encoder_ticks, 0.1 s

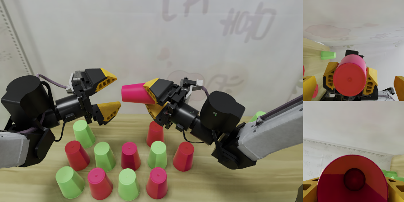R joints 52 97 30 73 1 81, 274 35 211, 63 77 11, 19 -1 -98, 59. L joints -11 72 18 55 52 -90, 276 124 216, 45 -89 1, -2 0 100, 87. Camera -84 56 544, 70 -6 -71, -6 -100 2
2637,3149,2388,2879,2060,2967,59,1922,2863,2253,2675,2640,1019,87

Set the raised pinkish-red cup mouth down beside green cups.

2642,3166,2389,2881,2071,2976,47,1931,2865,2233,2678,2638,1015,88
